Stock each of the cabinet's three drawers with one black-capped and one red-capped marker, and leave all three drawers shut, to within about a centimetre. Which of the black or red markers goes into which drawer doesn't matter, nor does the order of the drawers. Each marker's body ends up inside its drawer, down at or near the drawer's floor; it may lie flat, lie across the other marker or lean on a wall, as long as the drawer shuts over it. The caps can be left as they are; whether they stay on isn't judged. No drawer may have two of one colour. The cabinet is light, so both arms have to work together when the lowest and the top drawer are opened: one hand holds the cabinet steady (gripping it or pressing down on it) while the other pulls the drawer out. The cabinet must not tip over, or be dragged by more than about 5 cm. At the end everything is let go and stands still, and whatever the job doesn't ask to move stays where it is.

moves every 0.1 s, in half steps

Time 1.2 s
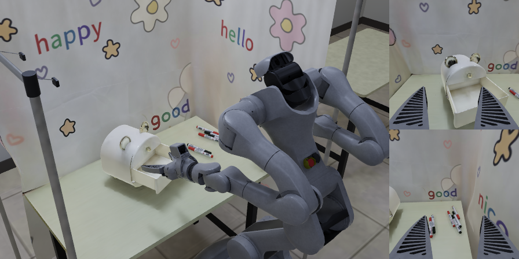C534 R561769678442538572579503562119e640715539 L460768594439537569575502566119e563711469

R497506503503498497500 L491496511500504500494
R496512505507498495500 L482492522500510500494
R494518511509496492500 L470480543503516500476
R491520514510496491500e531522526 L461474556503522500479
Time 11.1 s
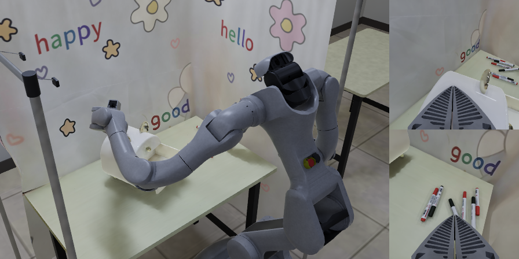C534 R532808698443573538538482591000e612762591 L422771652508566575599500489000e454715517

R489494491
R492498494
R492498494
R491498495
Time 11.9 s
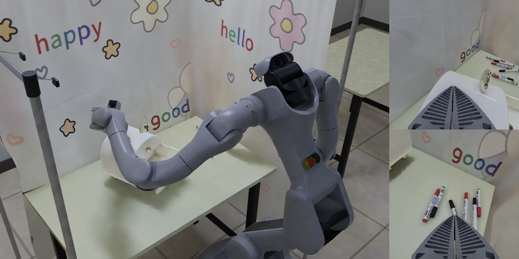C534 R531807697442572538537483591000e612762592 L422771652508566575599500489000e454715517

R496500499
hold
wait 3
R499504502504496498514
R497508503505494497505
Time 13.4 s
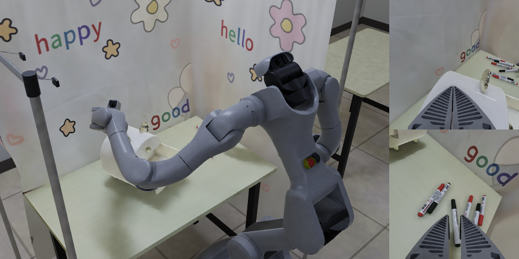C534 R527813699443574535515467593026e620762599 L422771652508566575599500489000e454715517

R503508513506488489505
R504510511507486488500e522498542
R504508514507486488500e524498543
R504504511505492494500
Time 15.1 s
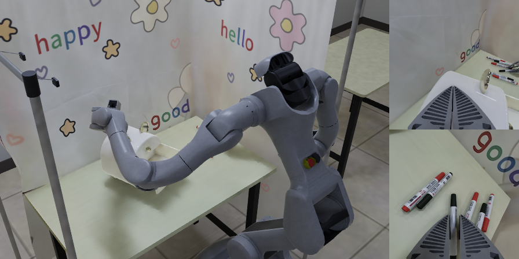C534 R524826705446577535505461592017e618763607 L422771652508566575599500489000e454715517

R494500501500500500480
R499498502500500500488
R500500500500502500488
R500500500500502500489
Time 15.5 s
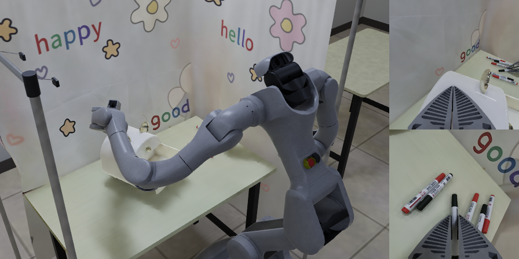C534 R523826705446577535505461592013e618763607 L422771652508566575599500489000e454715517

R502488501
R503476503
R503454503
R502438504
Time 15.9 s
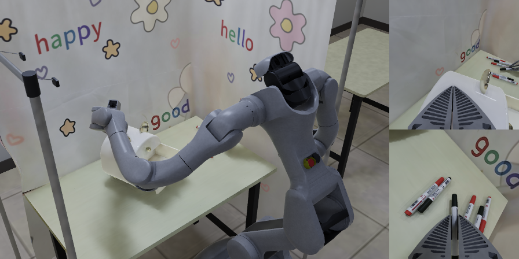C534 R523820705446577535505462592013e618763608 L422771652508566575599500489000e454715517

R501446506
R501462506
R502480504e512498517
R502492504e511498512
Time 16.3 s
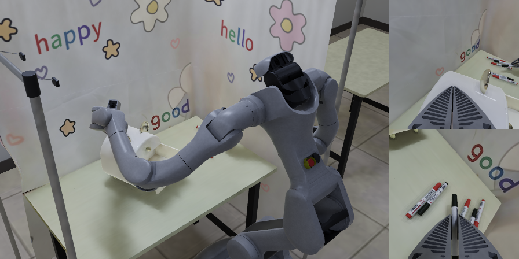C534 R523814705447577535505461592013e619762611 L422771652508566575599500489000e454715517

R503496503
hold
hold
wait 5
R491496490499498502490
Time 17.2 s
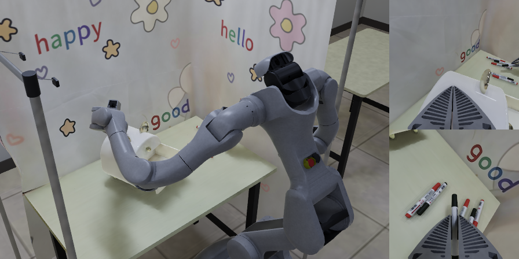C534 R523813705446577536505461592013e619762611 L422771652508566575599500489000e454715517

R483490480
R467482462498496506490
R459472455498496509490
R465476458498496506490
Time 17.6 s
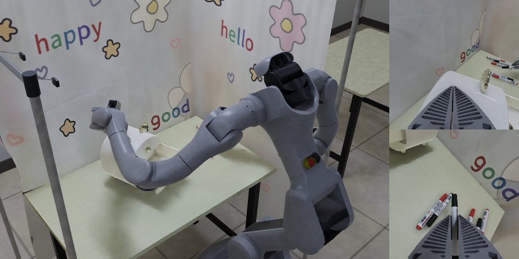C534 R516809697442575532504463593013e619762609 L422771652508566575599500489000e454715517

R468476458498496506490e504500501
R465472455498494506490e505500504
R460468454498494506490
R475478471499496504490
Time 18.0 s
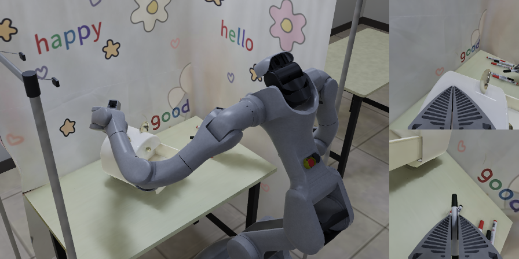C534 R509804688438573528502466594013e619763609 L422771652508566575599500489000e454715517

R475476474499496504490
R466472459498492506490
R459466453498492509490e499500507
R476476472498496506490e504500511
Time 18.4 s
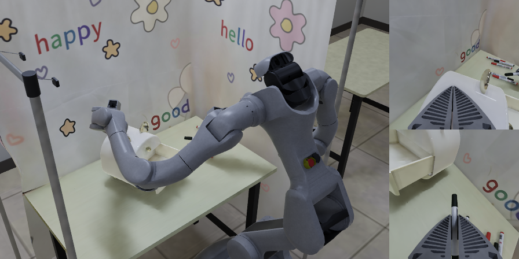C534 R502799679433571524499468595013e618763608 L422771652508566575599500489000e454715517

R478476474499494504490
R465470458498490506490
R458466447496488507490
R473476467496492505490
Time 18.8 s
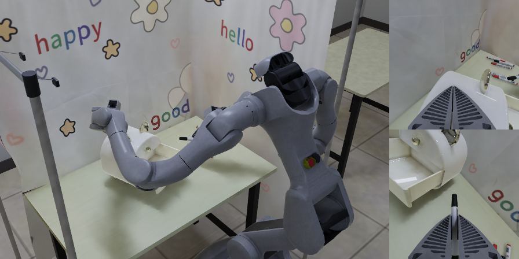C534 R497794672429569518495469595013e617763609 L422771652508566575599500489000e454715517

R473476467496492505490e494500516
R463470454495488506490
R462464452496488507490
R474476468497492503490
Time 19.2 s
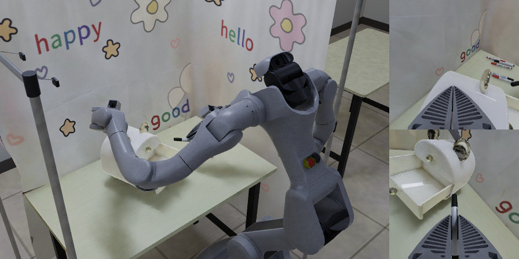C534 R490790663426566511489472595013e615763612 L422771652508566575599500489000e454715517

R471476466495490503490
R463470456496488505490
R457468446496486505490e479498532
R472478469497490503490e489496532
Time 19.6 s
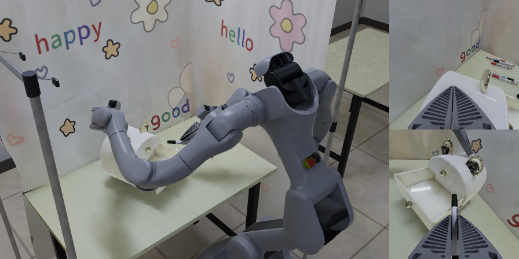C534 R484785653424565502481475595013e612763615 L422771652508566575599500489000e454715517

R473478480497490500490
R464476459494486501490
R456472450494484501490
R470482470496490502490
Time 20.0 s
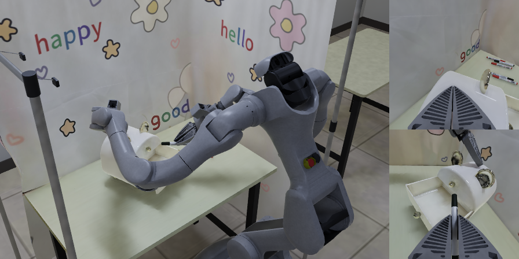C534 R477781645424565493473479594013e606762622 L422771652508566575599500489000e454715517

R466488472494488498490e466488547
R456494456492482491490e448480566
R455490473496484492490
R451502472493482486490
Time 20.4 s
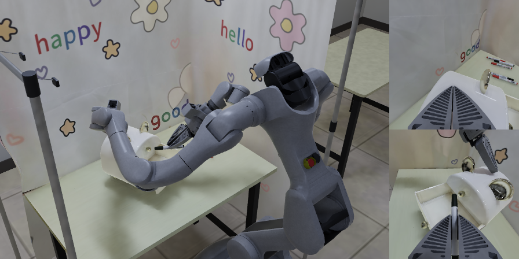C534 R470781636430568480460486591013e596758631 L422771652508566575599500489000e454715517

R448522462491478480490
R463508485495486488490e443462559
R471520497494488485490e450458560
R475552508495488475490
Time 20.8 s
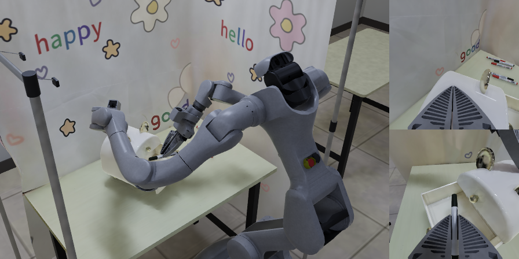C534 R464789631443576467449499586013e584751641 L422771652508566575599500489000e454715517

R478530508497492482490
R483522504497492487490e462464533
R490534499496490486490e465462536
R487534518499494486490
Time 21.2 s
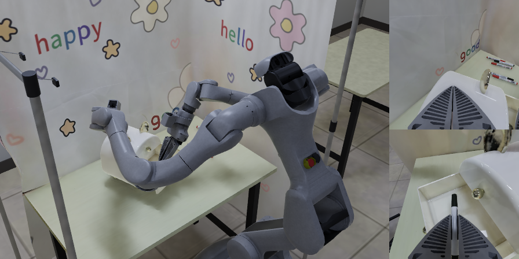C534 R462797631455581462445509583013e576744646 L422771652508566575599500489000e454715517

R488520514498496490490
R490514502497494495490
R494516498498496496490e489478519
R497514497500496497490e494478523
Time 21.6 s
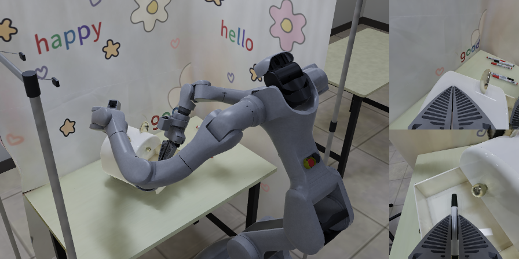C534 R461801630461582458443514581013e572741648 L422771652508566575599500489000e454715517

R493508518503498497490
R494508511
R496506499
R498506496
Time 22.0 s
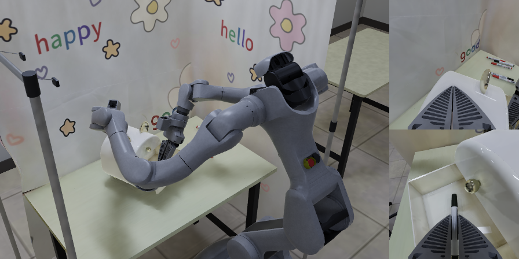C534 R460803632462583459443514581013e571739650 L422771652508566575599500489000e454715517

R498508496e498488514
R498512496e500488516
R496502515
R496500507500500500514
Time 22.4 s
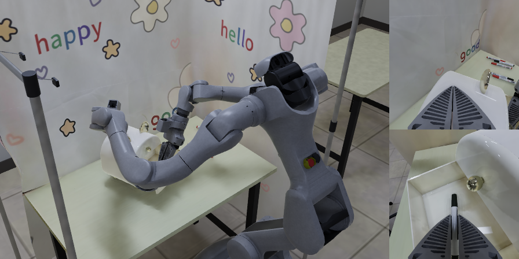C534 R460805632462583459443514581013e571738652 L422771652508566575599500489000e454715517

R497498503500498500511
R497498500500498500509
R497496497
R498498496
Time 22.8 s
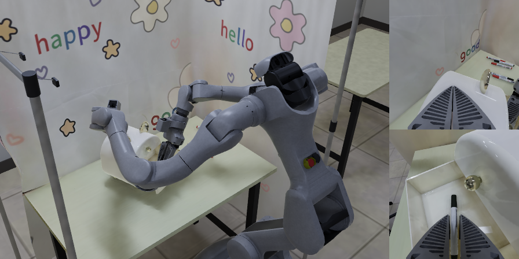C534 R460805632462583459443514581022e571737652 L422771652508566575599500489000e454715517

hold
hold
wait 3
R500484500
R500468500497500503500
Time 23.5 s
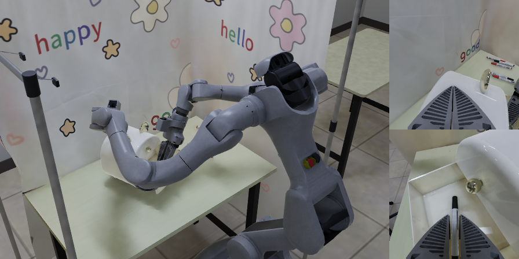C534 R460803631462582458442515580022e571737652 L422771652508566575599500489000e454715517

R500440503495504506500
R501422508494508508500
R503434505492518509500
R505454507490526509500
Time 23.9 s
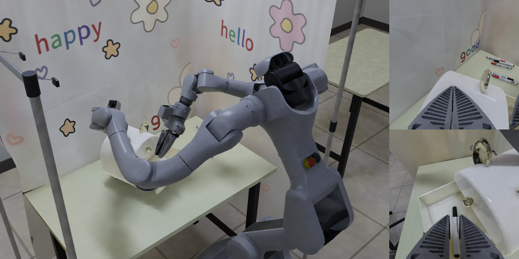C534 R459787632453577457448514584022e574738654 L422771652508566575599500489000e454715517

R514480509487530510500e552546478
R517492511487534513500e560558462
R523502519488536514500
R527506515488534514500
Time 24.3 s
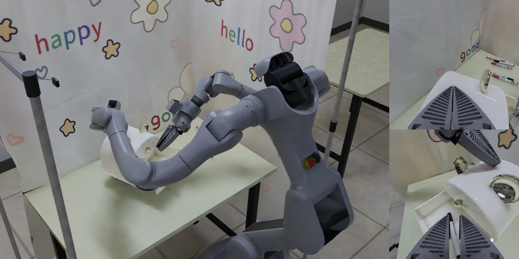C534 R460782637434567465467516593022e585749645 L422771652508566575599500489000e454715517

R530512517492534516500
R530510520493534518500
R533512530497534519500
R533510535502532520500
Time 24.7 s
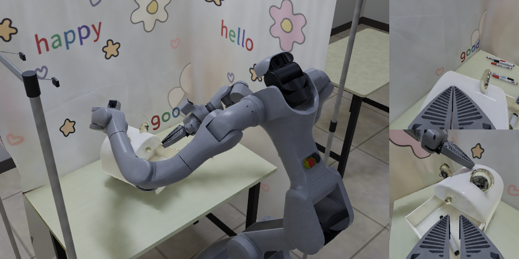C534 R465782643419555481488516598022e600759628 L422771652508566575599500489000e454715517

R536512541506532521500
R538514548509534520500
R544518550512532517500
R547518552516532516500e586496415
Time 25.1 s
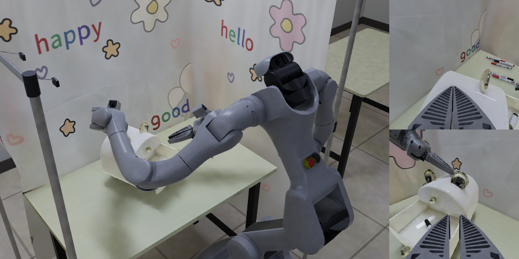C534 R471782653410543504508508599022e615763609 L422771652508566575599500489000e454715517

R551520558521528512500
R554524560525526510500
R539520543517518504500
R540524536518514500500
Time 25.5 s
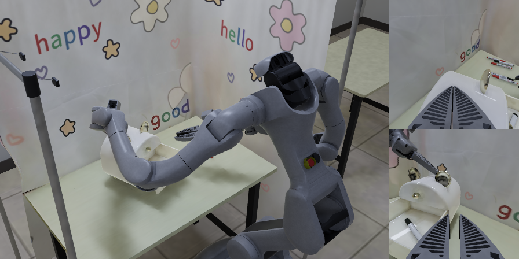C534 R479785662409534523523495597022e627761598 L422771652508566575599500489000e454715517

R548522555527518499500
R539524540521512497500
R540526536520510491505
R550526549529512487505
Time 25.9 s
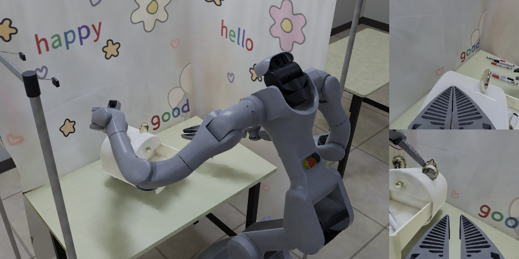C534 R487788672413531537531478592025e633759596 L422771652508566575599500489000e454715517

R537522534522508489500
R537526531520508485500
R548530542528512479500e514494496
R555540546527512471500
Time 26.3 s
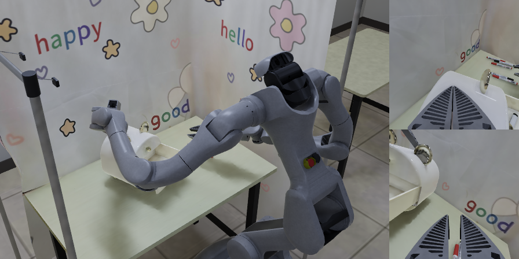C534 R494793679419534548533459585026e636758596 L422771652508566575599500489000e454715517

R555542543523512467500
R556534549517516467500
R553532552514518467500
R535514537508512481500
